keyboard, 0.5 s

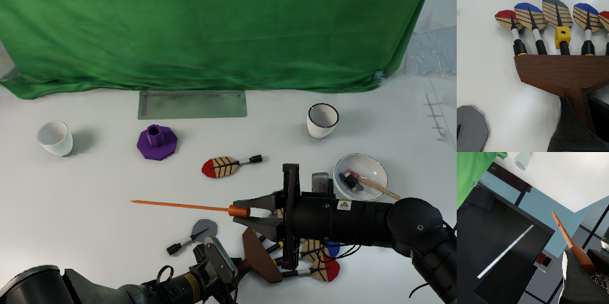R 31 513 206, -91 36 23, 0 54 -84, 16. L 35 804 195, 70 59 41, 51 0 -86, 22. Camera 824, 1 86 51, 100 -2 0

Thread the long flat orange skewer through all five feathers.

R> a2 r29 w87 i11 e10 x16 L> a59 r52 w48 i3 q7 x22
